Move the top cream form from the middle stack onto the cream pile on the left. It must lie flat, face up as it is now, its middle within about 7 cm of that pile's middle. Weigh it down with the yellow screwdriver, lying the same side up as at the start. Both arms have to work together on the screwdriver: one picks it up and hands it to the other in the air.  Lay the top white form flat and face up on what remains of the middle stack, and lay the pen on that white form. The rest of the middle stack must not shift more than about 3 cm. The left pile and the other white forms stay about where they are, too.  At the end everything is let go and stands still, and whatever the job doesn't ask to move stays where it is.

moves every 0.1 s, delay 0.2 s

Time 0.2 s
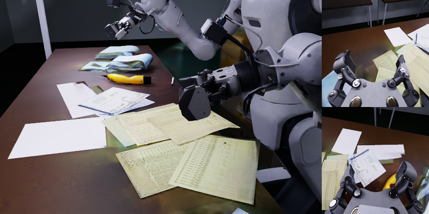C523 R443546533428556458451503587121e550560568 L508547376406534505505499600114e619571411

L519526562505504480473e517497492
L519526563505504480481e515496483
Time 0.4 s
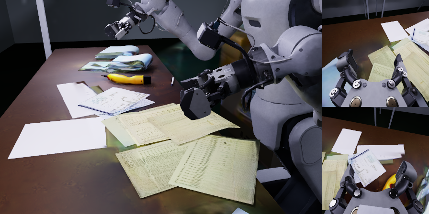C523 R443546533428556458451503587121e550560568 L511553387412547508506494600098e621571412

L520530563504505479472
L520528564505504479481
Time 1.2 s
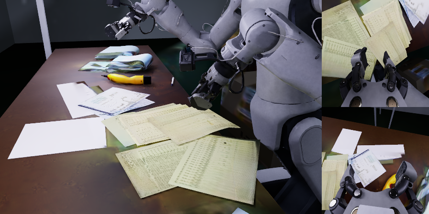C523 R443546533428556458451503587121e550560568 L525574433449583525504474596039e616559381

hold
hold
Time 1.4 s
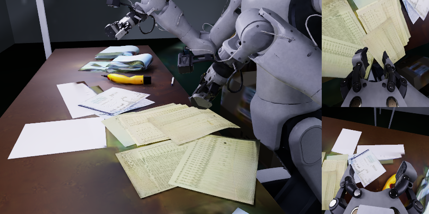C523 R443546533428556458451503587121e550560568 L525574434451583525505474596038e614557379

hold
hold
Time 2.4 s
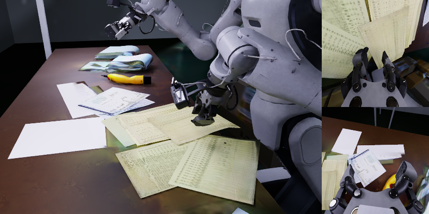C523 R443546533428556458451503587121e550560568 L528594434475591534471460587033e613558381

L503525499502496494494
L501517500
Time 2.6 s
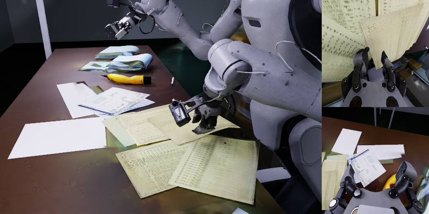C523 R443546533428556458451503587121e550560568 L529601434481591537464458583030e613559381

L502509502501500499472
L501504502501500499473e499497495
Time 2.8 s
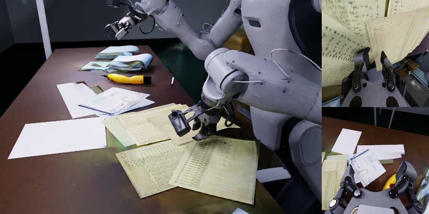C523 R443546533428556458451503587121e550560568 L529604434481591537462458582027e613559382

L501501502501500500487e498496495
L500500499500500500493
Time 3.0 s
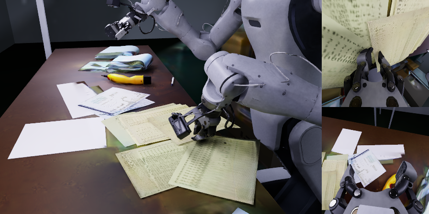C523 R443546533428556458451503587121e550560568 L529605435482591538461458582008e613559381

L500500500500500500493
L500500500500500500493
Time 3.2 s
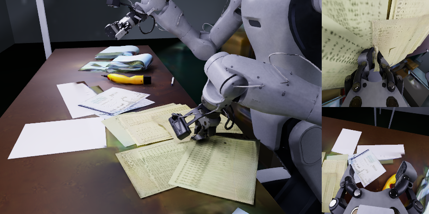C523 R443546533428556458451503587121e550560568 L529605434481591538461458582008e613559381

hold
hold
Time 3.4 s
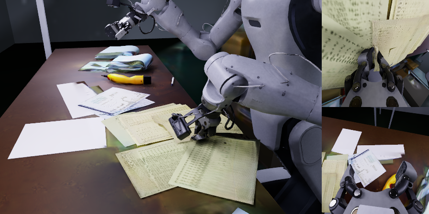C523 R443546533428556458451503587121e550560568 L529605434481591538461458582008e613559381

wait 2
R501502503500502499500 L490494498499500500493
R503504506500504499500 L481488496498500499493
R504506508501504499495e509497516 L465490492496500499493
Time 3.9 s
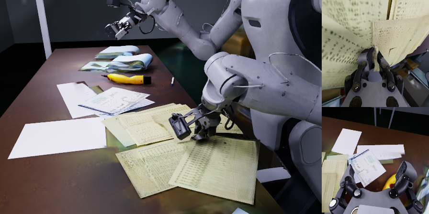C523 R443546533428556459452503588121e550560568 L528604434482591538461458582008e611558380

R505508509501505499495e510495520 L454497491495500498493e450484496
R506511514502507498493 L461485488498500500493e460479489
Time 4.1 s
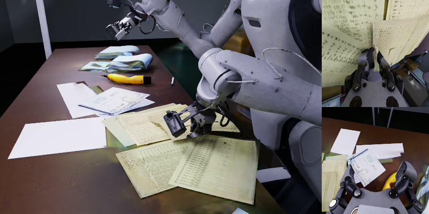C523 R444547534427556461455504589119e551560570 L522602432483592535461461583008e604556380

R507513514501508497500 L472471484
R509513517501510497493e513498515 L491459481504500503493
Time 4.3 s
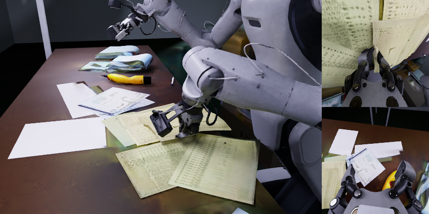C523 R445549537426557465460504592115e553559573 L514600431484593534460462584008e596553378

R510514519501511497494e515496518 L506451483508499504493
R511516520502510496491 L518457471507494504493e533480470
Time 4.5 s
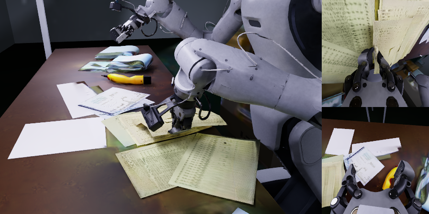C523 R447551540424559471467505594111e556559575 L512592428483591537461459583008e595550375

R510517519502511496494 L525467463506490504493e545478469
R510516520501512496492 L530486452502486502493
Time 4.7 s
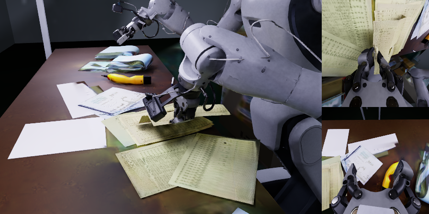C523 R449554544424561477475504597106e558559578 L515582423478588542460452578008e601546370

R511516520501511496494e513495515 L534499450500484500493
R510515520501511497491e512492518 L537506449500483499493
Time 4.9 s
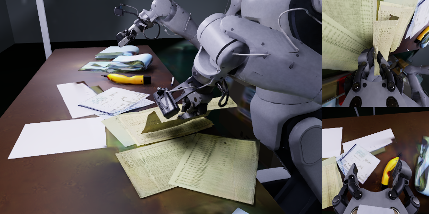C523 R450557549424563485484504599101e561559579 L521578414472586542454450573008e611543365

R510516521503511497494 L537507448500482499493e564484499
R511516519502511496492 L537508449499482499493e561485506
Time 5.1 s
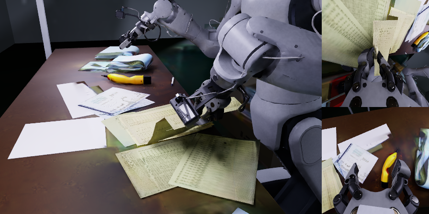C523 R452560553424565492493505600096e563559582 L528578404467586538445449566008e624541364

R511516518501511496494 L537508449499483499493
R509513516501510497493e507491514 L533514458500483499493
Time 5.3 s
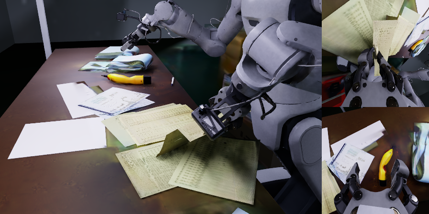C523 R454563557426567499502503600091e565558583 L535579393463587533437450559008e636538366

R508513515501509497495e506488516 L530521464499483498493
R507510514502506497495 L525526476499486498493
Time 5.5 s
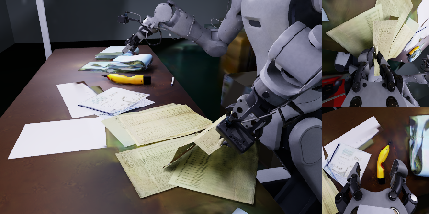C523 R456566561427569505510504599087e566557585 L542582384459587528430450551008e646538370

R506508510501505498500 L519529484499489498493
R504507509501505498500 L515530492500491498493
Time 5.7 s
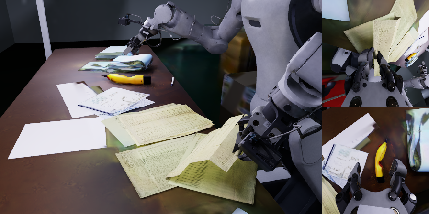C523 R457568564429570509515502599084e567556587 L547587378457587523424452543008e652540375

R504506508501504498500e502491509 L513531495500491498493
R502504504e501490510 L511529497500492498493
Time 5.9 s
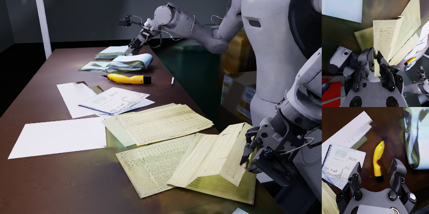C523 R458569565430571512518501598082e567555588 L550593376457588519421453538008e655542380

R501501503 L510527498500493498493
L506516499500497499525
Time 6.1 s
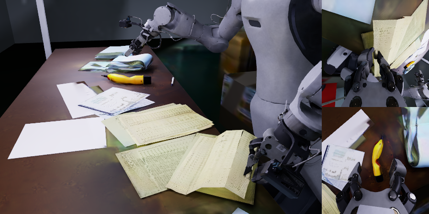C523 R459570566431571514520501598082e567554590 L552599375457589517418454533008e657544383

L503506501500499499525
L501501500500500499518
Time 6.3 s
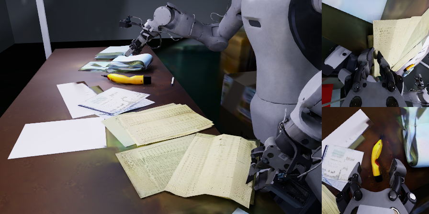C523 R459570567431571514520501598082e567553590 L554602375457589516417454531013e657545385

hold
hold
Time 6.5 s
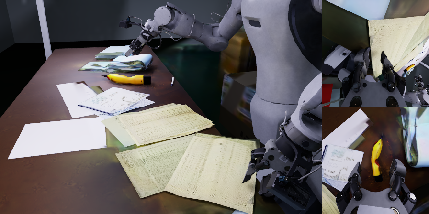C523 R459570567431571514520501598082e567553590 L554603375457589515416455531031e657545385

hold
hold
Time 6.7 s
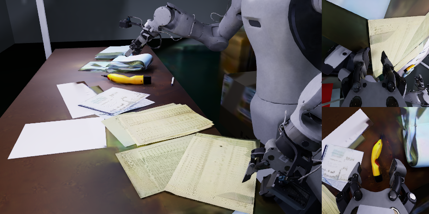C523 R459570567431571514520501598082e567553590 L554603375457589515416455531031e657545385

hold
hold
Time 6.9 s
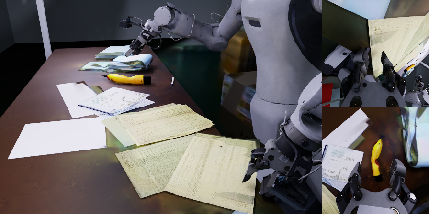C523 R459570567431571514520501598082e567553590 L554603375458589515416455531031e657545385

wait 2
R503507499500499500500 L498487500498503502500
R507514499500497500500 L495474501496506504500
R514526498499495500500 L486463502489516505512
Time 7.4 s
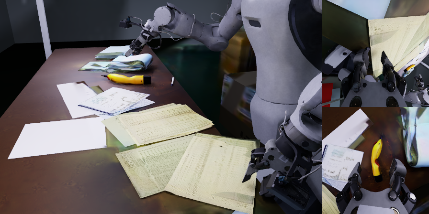C523 R459571567431571514520500598082e568554590 L554601376457589516417454533031e658544385

R518535498499494500500 L479460505484524504512
R521543497500493498500 L474465505481527503519
